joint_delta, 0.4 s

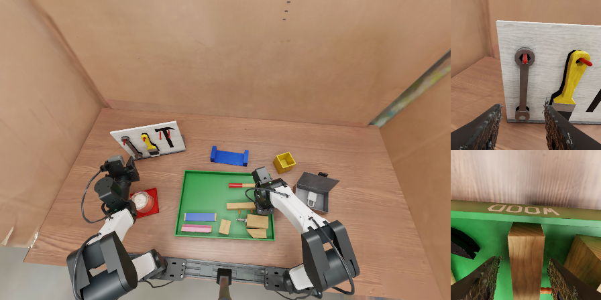R joints 23 99 59 -49 0 107, 268 -136 33, 1 1 -100, -99 -11 -1, 45. L joints 33 81 27 44 16 2, 367 433 179, 94 28 -19, 29 -96 1, 43. Camera 62 10 881, 48 3 -87, 8 -100 1

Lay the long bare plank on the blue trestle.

R499501485516500499499 L500500500500500500501
